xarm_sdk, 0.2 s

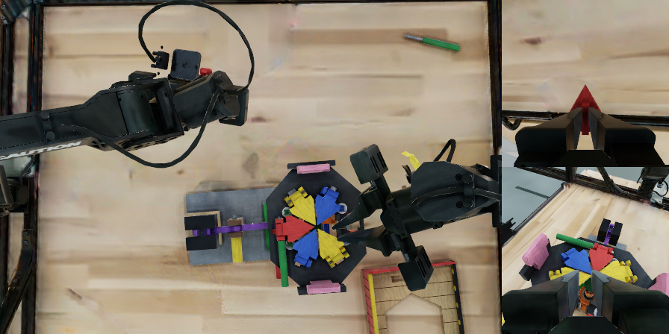R -52 -108 221, -31 76 -57, 91 40 5, 13. L 179 99 100, 46 -22 -86, 19 97 -14, 7. Camera 3 -4 870, 5 3 -100, 0 -100 -3
right.set_servo_cartesian([-51.6, -108.4, 221.2, 174.9, -55.3, 118.1])
right.set_gripper_position(136)
left.set_servo_cartesian([178.9, 99.0, 100.3, -170.6, 29.4, 173.6])
left.set_gripper_position(77)

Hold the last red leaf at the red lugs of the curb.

right.set_servo_cartesian([-51.4, -108.4, 221.0, 174.9, -55.3, 118.1])
right.set_gripper_position(132)
left.set_servo_cartesian([174.8, 90.3, 112.5, -175.1, 35.8, 164.7])
left.set_gripper_position(0)
